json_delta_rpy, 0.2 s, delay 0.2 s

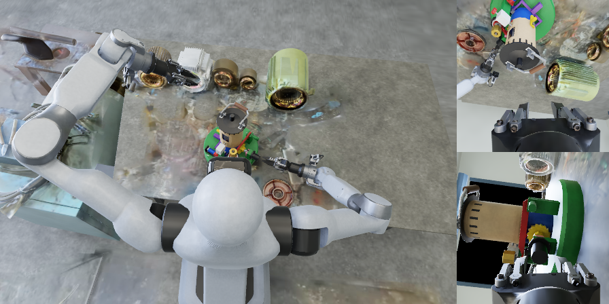R 428 -173 82, 31 95 -4, 12 -9 -99, 47. L 539 136 500, 21 -73 -65, 96 29 -2, 37. Camera -170 2 1291, 46 0 -89, 2 -100 1

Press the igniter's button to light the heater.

{"right": {"grip": 0.53}, "left": {"position": {"x": 2.0, "y": -1.3, "z": -20.9}, "grip": 0.43}}
